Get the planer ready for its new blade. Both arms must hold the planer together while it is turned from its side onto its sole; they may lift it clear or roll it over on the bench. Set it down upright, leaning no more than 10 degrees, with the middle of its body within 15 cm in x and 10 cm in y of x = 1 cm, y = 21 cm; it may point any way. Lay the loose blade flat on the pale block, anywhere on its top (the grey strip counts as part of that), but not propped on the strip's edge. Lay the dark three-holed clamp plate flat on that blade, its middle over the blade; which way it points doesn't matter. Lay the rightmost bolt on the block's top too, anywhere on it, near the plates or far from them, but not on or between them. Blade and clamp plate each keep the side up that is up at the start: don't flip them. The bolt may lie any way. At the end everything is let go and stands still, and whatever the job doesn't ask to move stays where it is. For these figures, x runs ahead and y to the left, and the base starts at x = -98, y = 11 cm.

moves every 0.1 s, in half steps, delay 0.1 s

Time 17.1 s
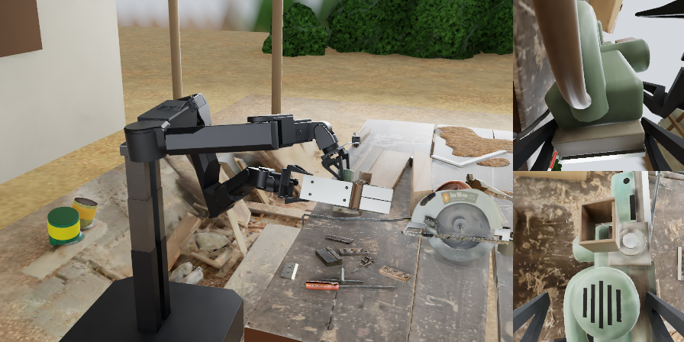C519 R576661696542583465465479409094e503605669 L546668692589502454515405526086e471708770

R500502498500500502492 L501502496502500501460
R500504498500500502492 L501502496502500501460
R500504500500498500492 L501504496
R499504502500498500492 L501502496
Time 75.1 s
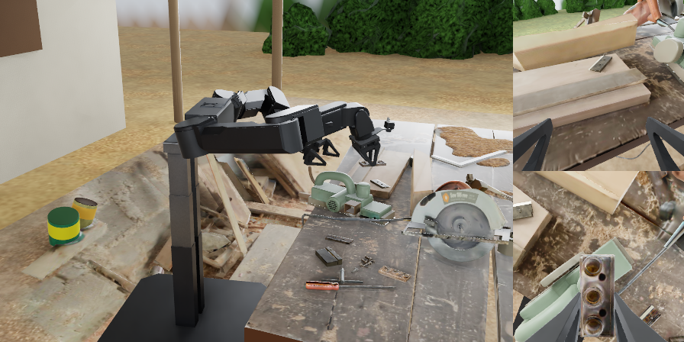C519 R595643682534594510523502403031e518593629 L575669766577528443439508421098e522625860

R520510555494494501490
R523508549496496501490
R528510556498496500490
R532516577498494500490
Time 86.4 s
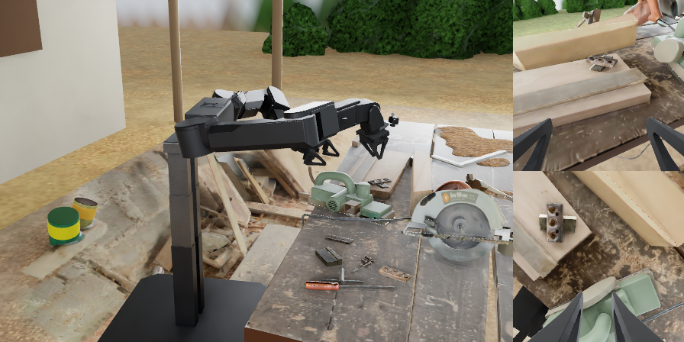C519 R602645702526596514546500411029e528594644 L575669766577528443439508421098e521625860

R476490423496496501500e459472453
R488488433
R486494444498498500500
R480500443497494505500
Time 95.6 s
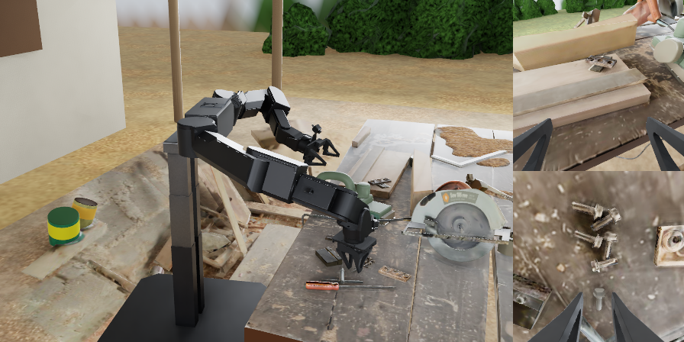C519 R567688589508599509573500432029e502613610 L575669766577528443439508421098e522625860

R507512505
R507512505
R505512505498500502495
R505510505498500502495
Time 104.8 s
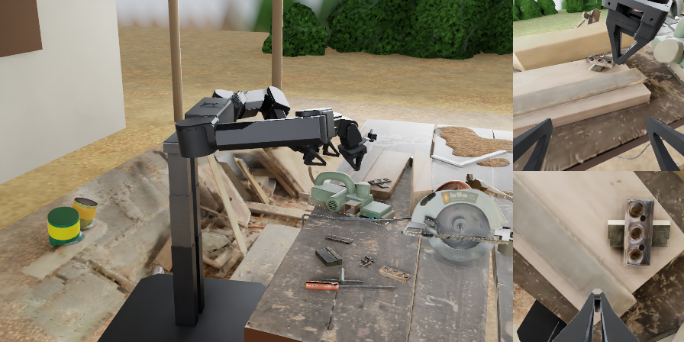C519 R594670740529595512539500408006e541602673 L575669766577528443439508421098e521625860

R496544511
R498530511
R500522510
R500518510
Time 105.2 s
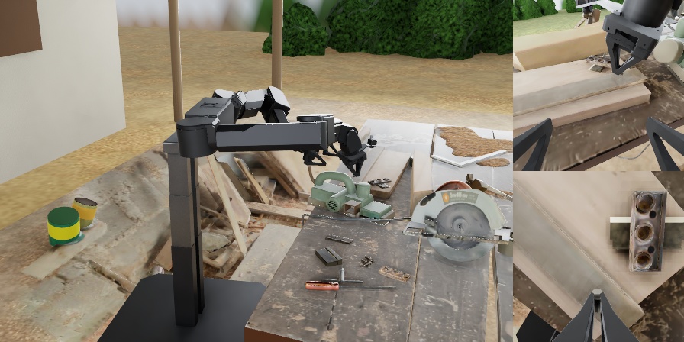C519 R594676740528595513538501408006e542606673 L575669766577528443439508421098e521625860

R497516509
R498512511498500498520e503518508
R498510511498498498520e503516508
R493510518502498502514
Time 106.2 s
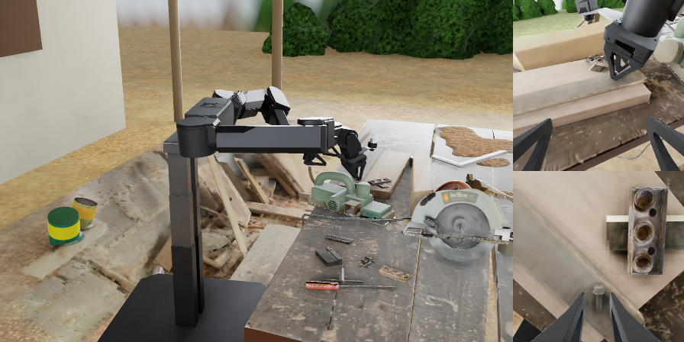C519 R595678739529595512538500407025e542608673 L575669766577528443439508421098e521625860

R496464513
R498446511
R499410508
R497388507
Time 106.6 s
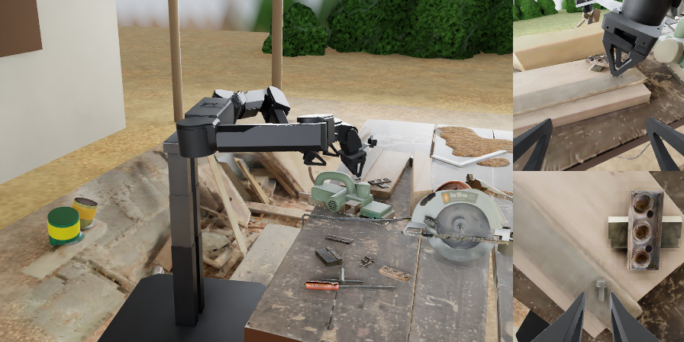C519 R594673740528595511537500407025e541605673 L575669766577528443439508421098e521625860

R490382502501498496540
R486388499502498498540e481446483
R488410492502500498531e484460480
R498430488501500496512
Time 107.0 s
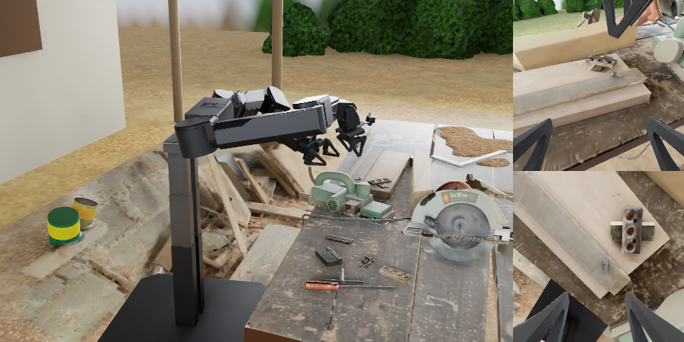C519 R591653741527595512539501408062e538594672 L575669766577528443439508421098e521625860

R498460488
R501476494
R499490494
R499492494
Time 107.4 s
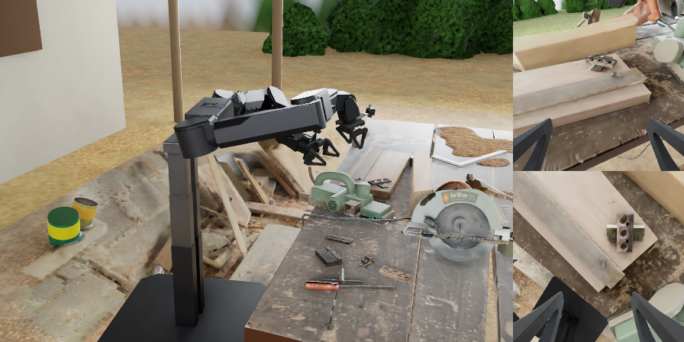C519 R591647740529595512539500408069e537591671 L575669766577528443439508421098e521625860

R501492494
R501492494
R501492494
R501492496
R501492496
R501492496
R501492496
R501492496
R502492498
R500494500
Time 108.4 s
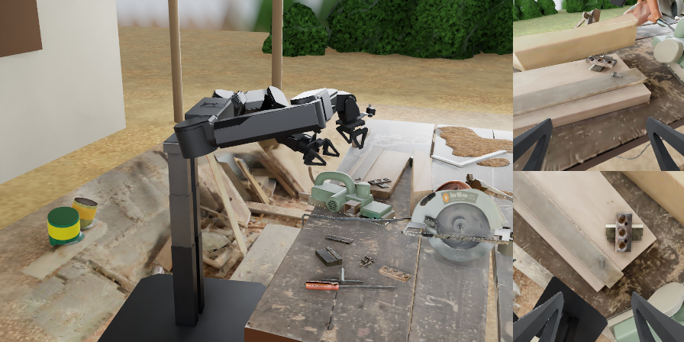C519 R591646740529595512538500408069e537590671 L575669766577528443439508421098e521625860

hold
hold
hold
hold
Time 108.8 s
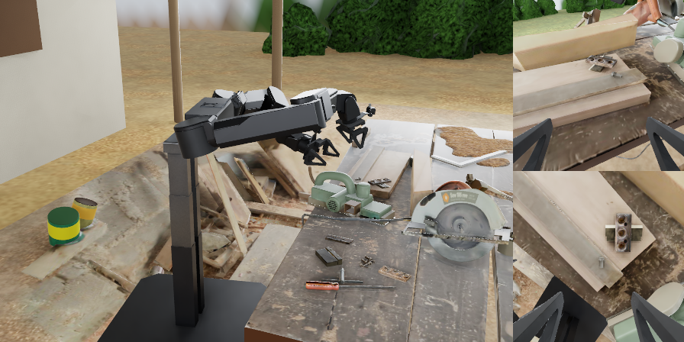C519 R591646740529595512538500408069e537590671 L575669766577528443439508421098e521625860

hold
hold
hold
hold
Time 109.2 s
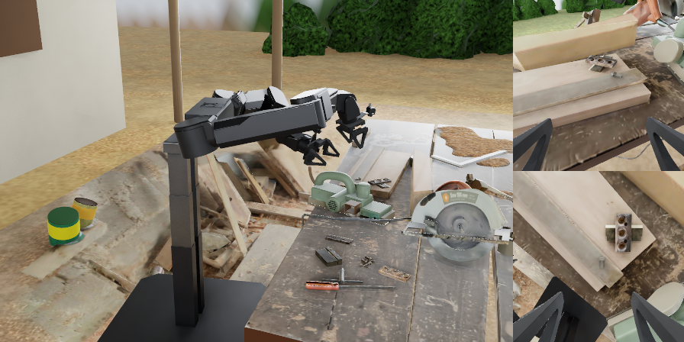C519 R591646740529595512538500408069e537590671 L575669766577528443439508421098e521625860

hold
hold
hold
hold
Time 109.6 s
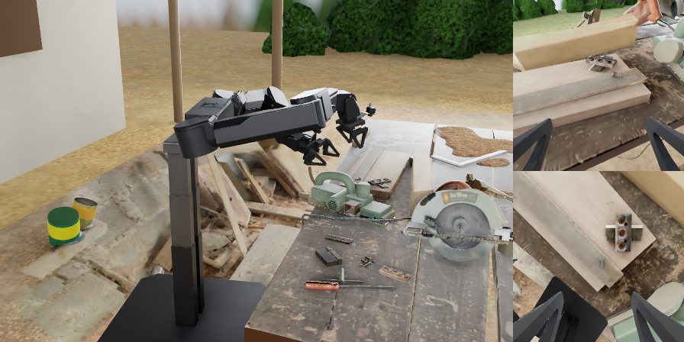C519 R591646740529595512538500408069e537590671 L575669766577528443439508421098e521625860

done
